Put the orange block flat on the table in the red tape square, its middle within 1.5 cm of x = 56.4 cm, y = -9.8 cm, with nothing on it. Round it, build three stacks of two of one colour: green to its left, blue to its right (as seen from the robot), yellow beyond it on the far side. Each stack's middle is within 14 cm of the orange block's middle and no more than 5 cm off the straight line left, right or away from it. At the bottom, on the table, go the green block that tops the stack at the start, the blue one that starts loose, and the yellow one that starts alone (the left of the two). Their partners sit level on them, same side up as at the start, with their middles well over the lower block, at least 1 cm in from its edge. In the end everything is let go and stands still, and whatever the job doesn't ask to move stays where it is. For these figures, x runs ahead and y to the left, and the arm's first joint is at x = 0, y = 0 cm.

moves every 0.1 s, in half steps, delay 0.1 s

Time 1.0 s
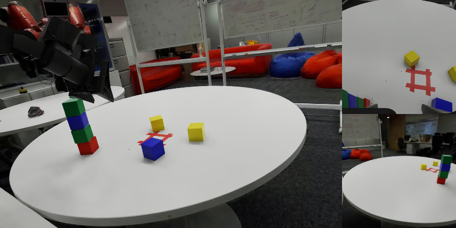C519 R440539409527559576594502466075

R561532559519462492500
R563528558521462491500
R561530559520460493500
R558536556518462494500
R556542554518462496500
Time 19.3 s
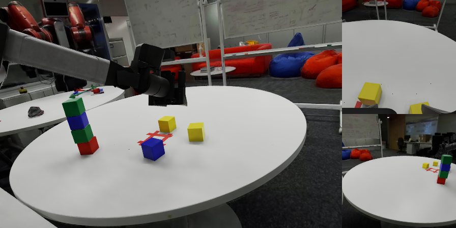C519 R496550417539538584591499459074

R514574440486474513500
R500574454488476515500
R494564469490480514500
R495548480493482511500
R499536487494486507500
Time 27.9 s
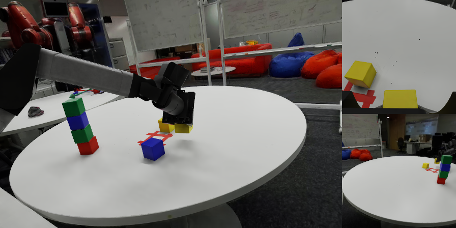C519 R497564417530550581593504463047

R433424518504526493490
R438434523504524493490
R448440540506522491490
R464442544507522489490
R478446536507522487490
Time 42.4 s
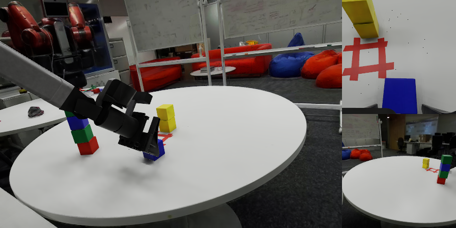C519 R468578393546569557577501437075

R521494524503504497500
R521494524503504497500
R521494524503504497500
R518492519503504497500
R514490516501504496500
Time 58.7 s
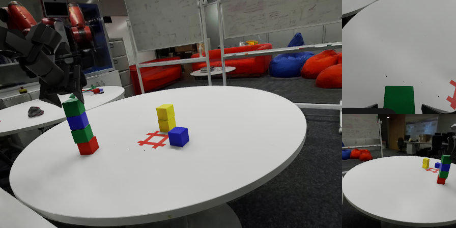C519 R408537418498566575600500503075

R501530513
R499532512
R499532512
R498528508
R499524502
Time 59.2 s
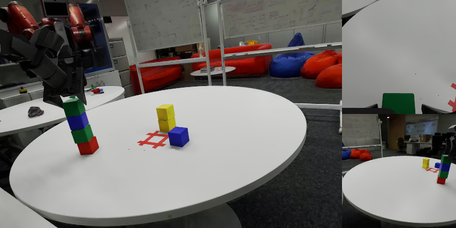C519 R408539421499565576600499502075

R498520499
R499520498495500503500
R499520498495498503500
R499520498493498502500
R499520498495498503500
R497518497495498503500
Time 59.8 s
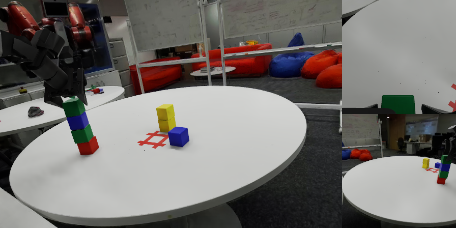C519 R409540421499565576600499502075

R497516495
R497516495
R497516495
R497516495
R497516497
R497516497
R499514498
R497512497
R497512497
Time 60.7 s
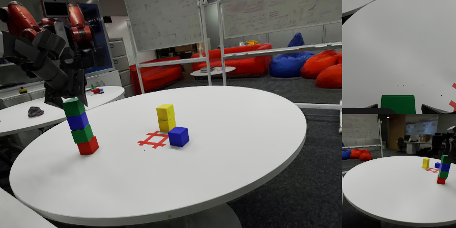C519 R409541421499566575600500502075

R497510497
R497510495
R497510497
R497510497
R497510497
R499510498
R497510497
R497510497
R497510497
R499508498
R499506498
R499506498
R499506498498500501460
R499506498498500501460
R499506498498498501460
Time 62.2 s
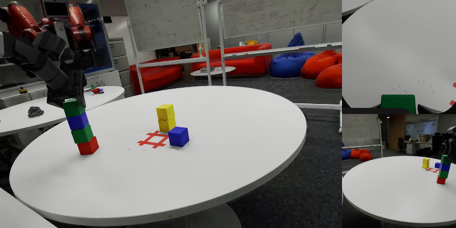C519 R409541421498566575600500502048

R499506498498498501460
R499506498498500501460
R499506498498500501460
R499492498
R499476498
R499454498
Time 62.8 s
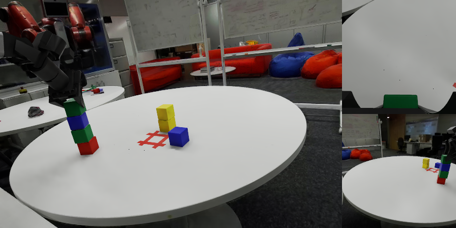C519 R408541421498567575600500502047

R501432498
R502440501
R500462500
R498488493
R496496493
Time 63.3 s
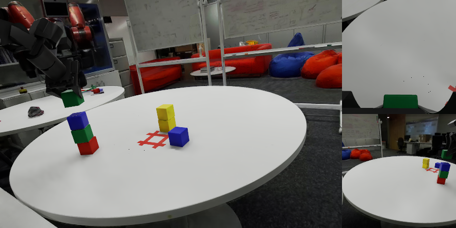C519 R409533422498566575600500502047

R499492498
R500490500
R500488500
R502488501
R502488501
R501488502
R501488502
R501488502
R501488502
R501488502
R501488502
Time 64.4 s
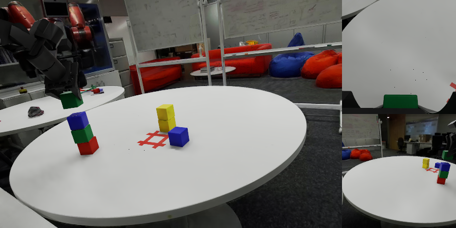C519 R408534421498568574600501502047

R501488502
R501492502
R502494501
R500494500
R499494502
R501494502
R501494502
R501494502
R501494502
R501494502
R530500510502506499490
R559506520502514499490
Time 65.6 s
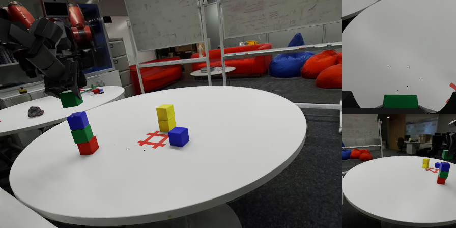C519 R408533421498567574600501502047

R558508521502514499490
R573512523502520499490
R577514528505524497490
R584512534507526496490
R585524537507530496490
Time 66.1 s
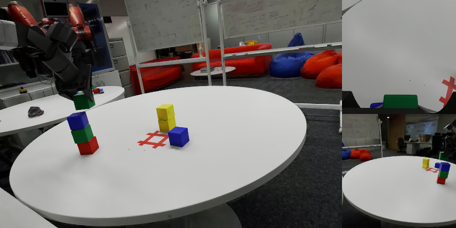C519 R420539425505569572600502491047

R584532534507532496490
R580536535507532496490
R577542537508534494490
R575544538510534494490
R571544537510534492490
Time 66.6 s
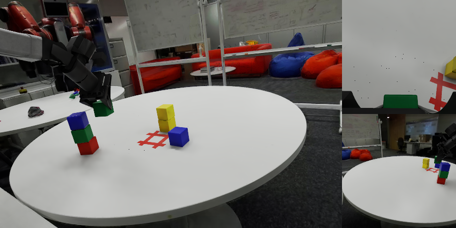C519 R431550430517571569597501474047

R568550534510534494490
R564558533510536494490
R560562530507534496490
R554568531507534496490
R546564529507530496490
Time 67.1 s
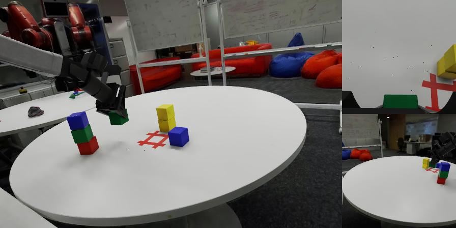C519 R440563436530570565590500457047

R540552527507528496490
R537538524508524494490
R525516521510516494490
R521508524510510494490
R520502526510508494490
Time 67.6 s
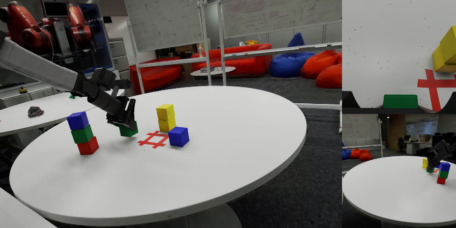C519 R445574438538570560585500447047

R519508523507506496490
R517512521507506496490
R514510518507504498490
R513508520507504496490
R513506520507504496490
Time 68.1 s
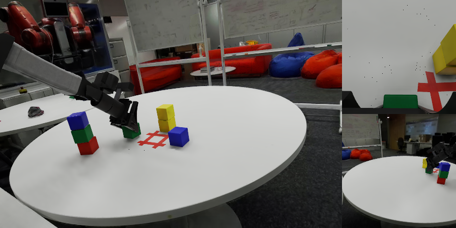C519 R447578440540569560583500445047

R515504521507504496490
R512500518507502496490
R509500513505502497490
R506498510
R506498508
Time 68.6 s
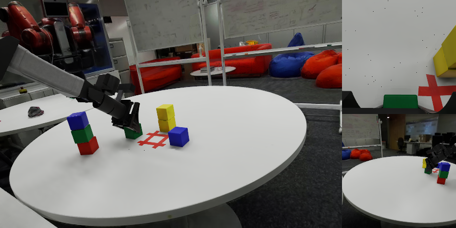C519 R448578442541568561583500444047

R506500508
R506500508
R506498508
R506498508
R504500507
R506500508
R506498508
R506500508
R504500507
R504498507
R504500507
R504500507
R504498507
R504500507
R504500507
R504498507
R504500507
R504500507
R504498507
R504498507
R504500507
R504500507502502499528
R504498507502502499528
R504498507502502499527
R505502505502502499508
R503504505
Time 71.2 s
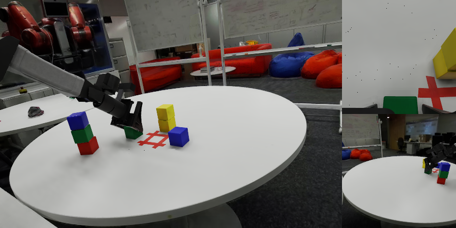C519 R448578442541568561583500444075

R503504505
R503504503
R503504503
R503504505
R496470499
R491434494
R482398473502498499500
R478360457502492499500
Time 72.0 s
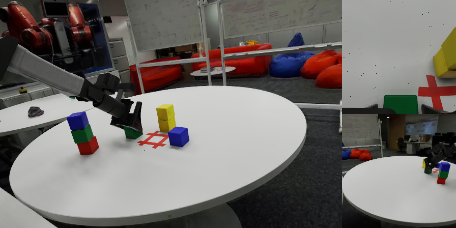C519 R447576440540570560583500444074

R472346433505482497500
R463364412502474499500
R461414397498472501500
R459458394491470504500
R455482402488470505500
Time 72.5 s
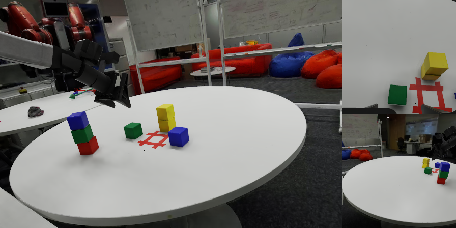C519 R444547428537563568588499453074

R448486408490468506500
R443478411495468505500
R442466413497468503500
R436466419498468501500
R429472424498466501500
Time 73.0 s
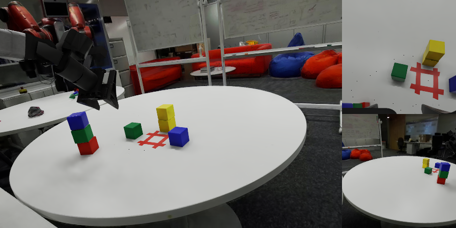C519 R437542412525566571594500467074

R421482423497466503500
R410492433495468505500
R403496444495470505500
R410500458497472503500
R410508481497474503500
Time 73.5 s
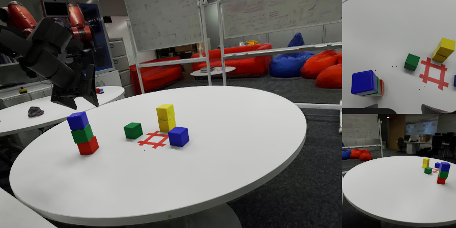C519 R423537401513566574599499483074

R413516500497476503500
R426520507497480503500
R447522513497486503500
R469520515499492502500
R480516520
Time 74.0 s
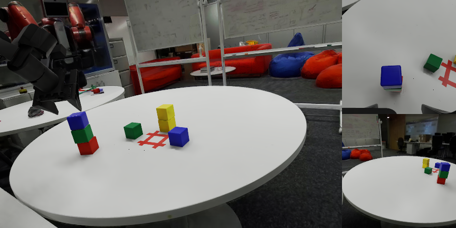C519 R411538403503567574600500496074

R485520519500496500500
R489522518
R492524514
R495522513498500501500
R495522513
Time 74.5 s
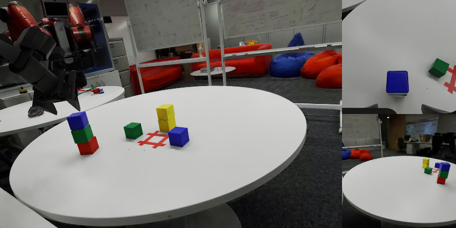C519 R409539407501566575600500499074

R495522513
R496518509
R499514504
R502512501
R502514499
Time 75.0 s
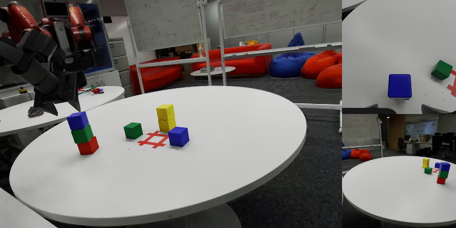C519 R408541409500566575600500500074

R501514498
R501514498
R501514498
R501514498
R501514498
R499514498
R499510498
R499506498
